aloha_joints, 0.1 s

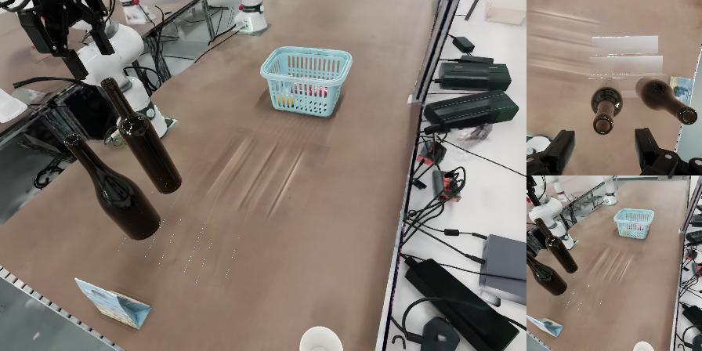R joints -5 -14 -27 -94 -7 83 -42, 375 -294 511, 0 0 -100, 18 -98 0, 63. Camera 888 -614 742, -34 56 -75, 91 41 -11
[-0.086, -0.239, -0.474, -1.646, -0.122, 1.444, -0.736, 1.00]

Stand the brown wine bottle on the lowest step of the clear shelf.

[-0.083, -0.249, -0.470, -1.661, -0.126, 1.451, -0.733, 1.00]
